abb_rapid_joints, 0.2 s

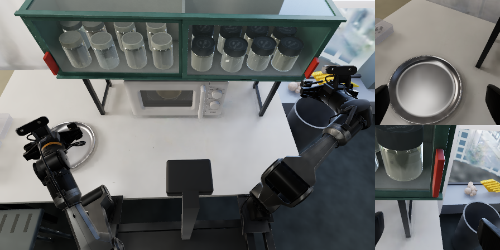R joints -54 72 -74 50 56 -61, 314 -467 375, 88 -10 -46, -10 -99 3, 98. L joints 38 31 -44 0 50 0, 165 406 289, 71 45 -55, 55 -84 1, 99. Camera -197 -5 918, 54 -3 -84, -1 -100 2
T_ROB_R: MoveAbsJ [-54.0,71.8,-74.1,49.7,56.5,-60.7], vmax, fine, tool0;
T_ROB_R: g_MoveTo 98.1;
T_ROB_L: MoveAbsJ [37.8,31.2,-43.7,0.1,50.2,-0.1], vmax, fine, tool0;
T_ROB_L: g_MoveTo 98.5;

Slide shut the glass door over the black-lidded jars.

T_ROB_R: MoveAbsJ [-44.7,56.1,-62.6,28.3,53.4,-37.8], vmax, fine, tool0;
T_ROB_R: g_MoveTo 99.2;
T_ROB_L: g_MoveTo 99.2;
